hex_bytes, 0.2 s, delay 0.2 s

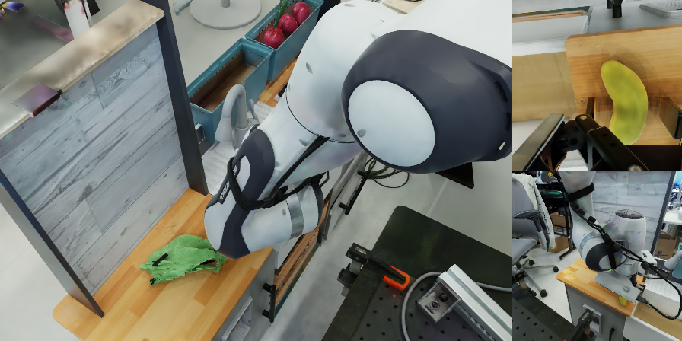R -22 841 506, -13 99 10, -61 0 -79, 61. Camera 976, 0 78 63, 100 0 0

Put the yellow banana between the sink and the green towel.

8047FD7FE800800800494
